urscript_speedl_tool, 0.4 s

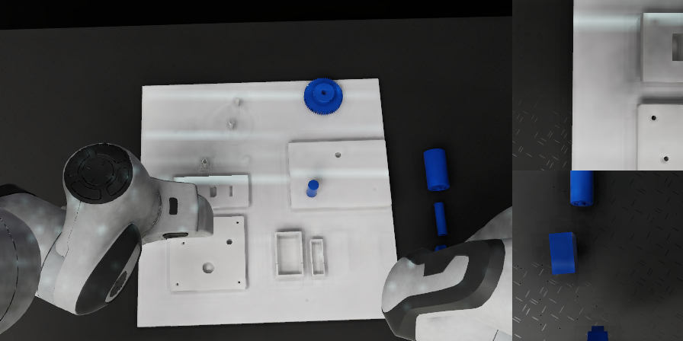R 294 957 160, -1 100 -2, 100 1 4, 8. L -157 936 228, 1 100 2, 100 -1 4, 32. Camera 1006, 0 95 33, 100 0 0

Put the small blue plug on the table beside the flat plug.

speedl(in_tool([-0.001, 0.001, 0.022, 0.00, 0.00, 0.00]), a=5) # right
rq_move(251) # right
speedl(in_tool([0.019, 0.114, -0.012, 0.00, 0.00, 0.00]), a=5) # left
rq_move(142) # left
